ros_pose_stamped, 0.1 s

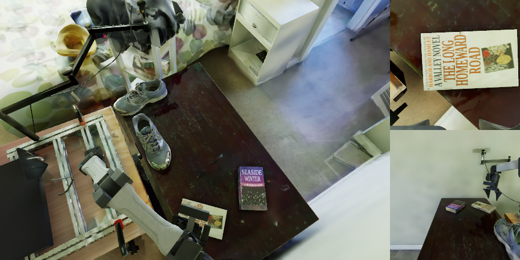R 206 -406 67, 21 24 -95, 73 -68 -1, 73. Camera 234 -416 932, 20 40 -90, 90 -44 0
pose: {position: {x: 0.2063, y: -0.4057, z: 0.0670}, orientation: {x: -0.906, y: -0.392, z: -0.144, w: 0.070}}
gripper: {position: 0.0730}

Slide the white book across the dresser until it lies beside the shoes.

pose: {position: {x: 0.2042, y: -0.4059, z: 0.0637}, orientation: {x: -0.906, y: -0.390, z: -0.143, w: 0.075}}
gripper: {position: 0.0740}
